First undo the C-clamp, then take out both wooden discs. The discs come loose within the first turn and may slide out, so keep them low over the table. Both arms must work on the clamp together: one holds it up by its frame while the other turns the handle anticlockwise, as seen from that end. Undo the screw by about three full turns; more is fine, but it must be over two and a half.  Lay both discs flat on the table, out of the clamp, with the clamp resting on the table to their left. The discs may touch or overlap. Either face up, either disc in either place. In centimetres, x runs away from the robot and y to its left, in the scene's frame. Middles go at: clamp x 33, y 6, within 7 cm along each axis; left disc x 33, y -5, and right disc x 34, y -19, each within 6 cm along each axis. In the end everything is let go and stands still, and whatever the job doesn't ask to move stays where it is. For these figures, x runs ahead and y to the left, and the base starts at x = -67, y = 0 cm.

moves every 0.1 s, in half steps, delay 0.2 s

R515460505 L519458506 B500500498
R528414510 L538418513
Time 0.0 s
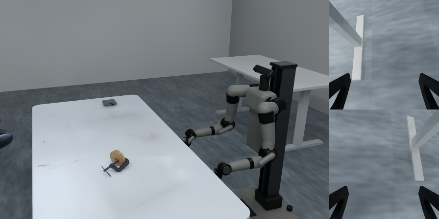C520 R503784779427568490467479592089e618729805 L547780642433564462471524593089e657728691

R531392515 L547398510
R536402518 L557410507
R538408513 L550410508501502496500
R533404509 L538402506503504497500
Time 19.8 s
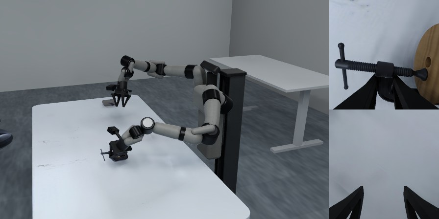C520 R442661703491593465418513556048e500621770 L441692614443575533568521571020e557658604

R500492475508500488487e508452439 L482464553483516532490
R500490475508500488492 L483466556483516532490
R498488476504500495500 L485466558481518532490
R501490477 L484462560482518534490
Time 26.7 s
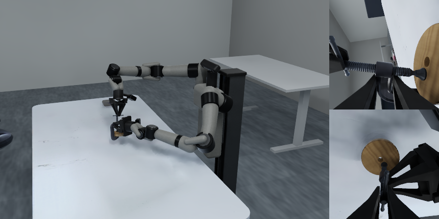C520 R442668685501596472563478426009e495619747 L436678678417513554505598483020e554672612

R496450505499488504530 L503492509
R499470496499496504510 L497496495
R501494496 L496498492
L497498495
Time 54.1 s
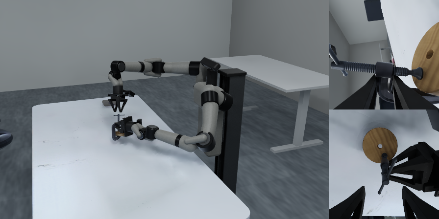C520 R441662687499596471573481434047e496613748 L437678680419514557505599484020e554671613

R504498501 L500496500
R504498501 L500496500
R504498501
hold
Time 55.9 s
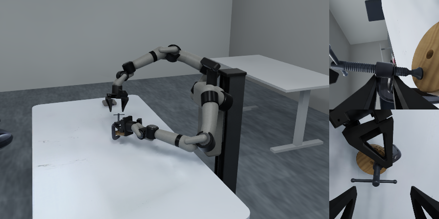C520 R440662687498596473406489467069e518591743 L437677680419513557505599484020e554671613

R500510506468518500509 L497502495506498494490
R495516532464510501513 L496502494509498492490
R493520538464512500509 L494498492509496492490
R502532526464510500506 L492500491509496492490
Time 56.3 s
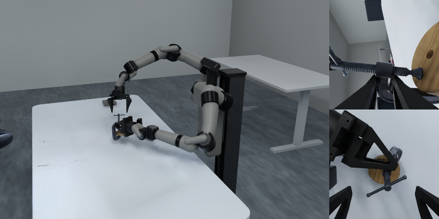C520 R443663686499592460400502508082e518591746 L438678680419513557507599487020e555672613

R507540522464508500500 L494502494511498493490
R507546523465508499500e490536575 L492500491511496493490
R507548522465510499500e489540570 L493502489509496492490
R507548517464510500500 L494502492509496492490
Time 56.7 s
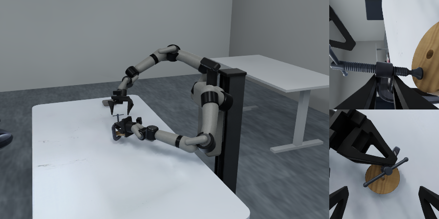C520 R443669690495578437401504512089e518594760 L437678679419514557512599494020e555673613

R508548513464508500500 L493502489511496493490
R506548506466508499500 L492502491506498496490
R504546506473508497500 L494500494
R506536500480506497500 L496498494
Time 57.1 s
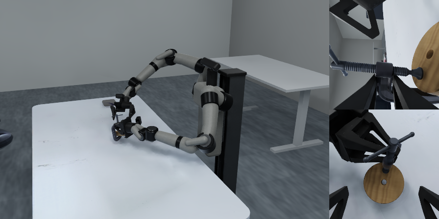C520 R444677691491558419401506515089e515603771 L437679678419514557516599500020e555674613

R504520501488504498500 L497494497
R502516501490504499500 L497494497
R501514498489504501500 L497494497
R503520499490504499500 L497496497
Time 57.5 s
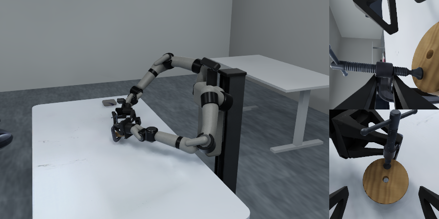C520 R445683691489547412402508517089e512609773 L436680678419514556517598500020e555674613

R503516499490504499500 L498496499
R501514498488504498500 L498496499
R501514498488504498500 L498496499
R500510500492502499500
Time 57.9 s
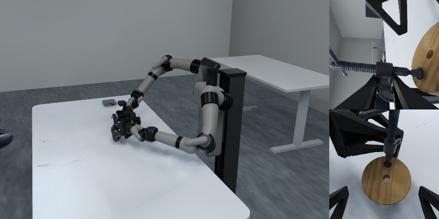C520 R445686691488540409402510518089e510613774 L436680678419514556517599500020e555674613

hold
R496496501
R496494501
R497496501
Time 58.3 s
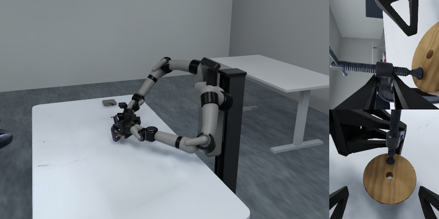C520 R446689690488536407402512517089e509616774 L436679678419514556517599500020e555674613

R497498501
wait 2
R492510487501502503500
R485518476503502505500
R489520469
R498514476
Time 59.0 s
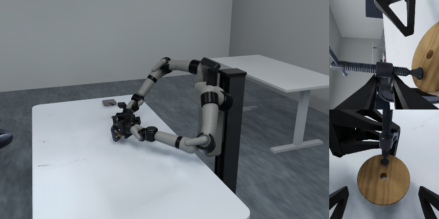C520 R444689690485536408403510520089e508616774 L436679678419514556517599500019e555674613

R498510480
R500508481
R501506479
R502504488
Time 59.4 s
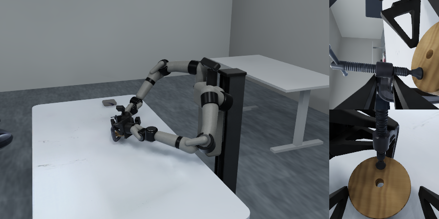C520 R442692686485536408402509520089e505619771 L436680677419514556517598500019e555674613

R501504490
R500504487
R499506483
R501506484
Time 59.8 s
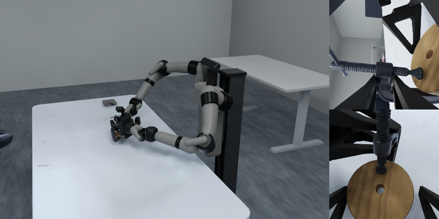C520 R442693683485536408402509520089e504620769 L436680677419514556517598500019e555674613

R503504491
R501502496
hold
hold
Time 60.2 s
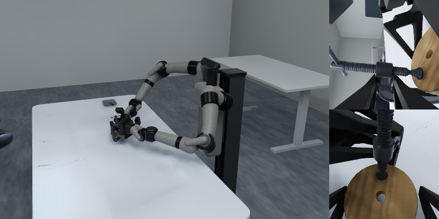C520 R442693681485535408402509520089e503621768 L436680677419514556517598500019e555674613

R503500497
R503500497
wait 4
R505502497
R508504496
R505504497
R504504499
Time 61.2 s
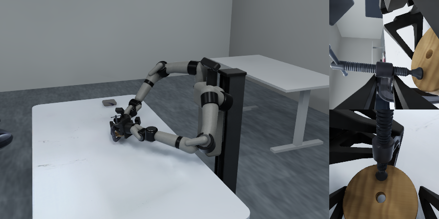C520 R442693681485536408402509520089e503621768 L436680677419514556517598500019e555674613

R502502501500500500475
R502502501500500500475
R504502501500500500485
R504502501500500500485
